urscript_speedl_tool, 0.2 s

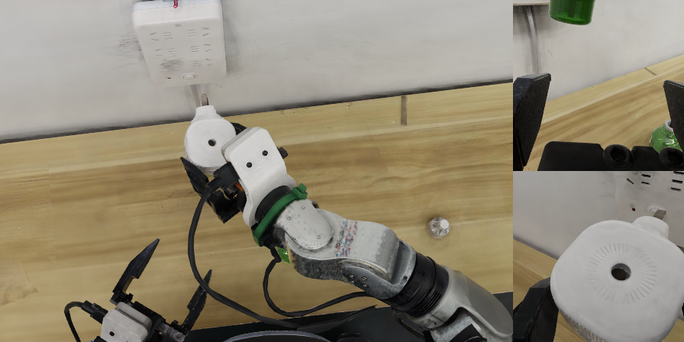R -50 808 214, -63 38 68, 76 13 63, 61. L -87 871 93, 49 4 87, 87 2 -50, 65. Camera 1043, 0 97 23, 100 0 0

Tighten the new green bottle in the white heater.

speedl(in_tool([0.009, 0.010, 0.017, 0.00, 0.00, 0.00]), a=5) # right
rq_move(191) # right
speedl(in_tool([0.000, 0.000, 0.000, 0.00, 0.00, 0.00]), a=5) # left
rq_move(49) # left
